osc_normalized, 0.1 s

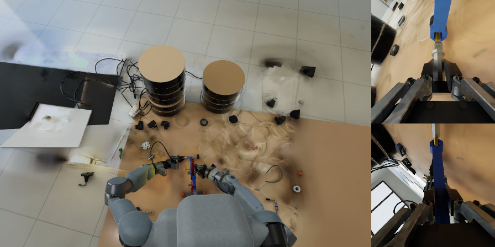R 363 0 116, 49 71 -51, -73 1 -68, 18. L 443 51 31, 39 -79 -47, -76 1 -65, 17. Camera 66 52 1517, 40 -2 -92, -5 -100 0

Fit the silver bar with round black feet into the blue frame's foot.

[0.000, 0.000, 0.000, 0.000, 0.000, 0.000, 1.00, -0.005, 0.007, 0.003, -0.004, 0.079, 0.002, 1.00]
